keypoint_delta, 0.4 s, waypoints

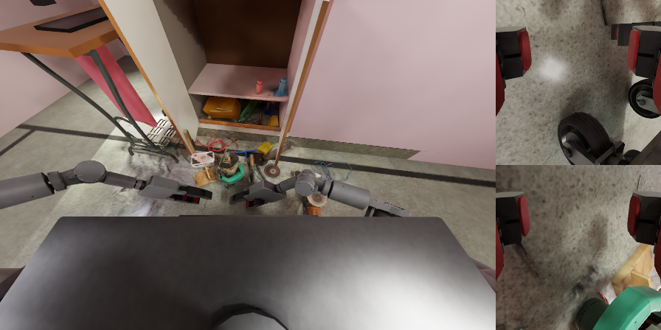R -50 851 261, -67 74 -2, -74 -67 3, 106. L -257 762 263, 68 73 5, 73 -68 -6, 106. Base. Camera 931, 0 84 54, 100 0 0

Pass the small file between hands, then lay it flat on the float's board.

R499502517502501494501502478 L500500500
